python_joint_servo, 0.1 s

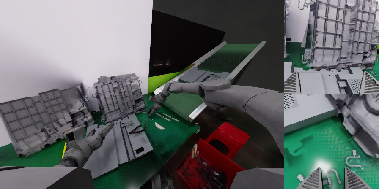R joints 13 -23 -109 -47 44 -8 61, 477 -56 30, 0 46 -89, 100 2 0, 42. L joints 141 -18 -10 -166 -18 32 -10, 212 260 169, 92 0 -39, 14 -94 32, 119. Base. Camera -119 24 603, 87 -1 -50, 0 -100 2
right.servo_j([0.219, -0.407, -1.910, -0.818, 0.765, -0.142, 1.064])
right.gripper.move(0.042)
left.servo_j([2.454, -0.307, -0.167, -2.901, -0.312, 0.556, -0.180])
left.gripper.move(0.119)
base.move(0.000, 0.000, 0.000)

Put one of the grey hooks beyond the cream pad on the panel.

right.servo_j([0.211, -0.394, -1.909, -0.804, 0.765, -0.142, 1.062])
right.gripper.move(0.044)
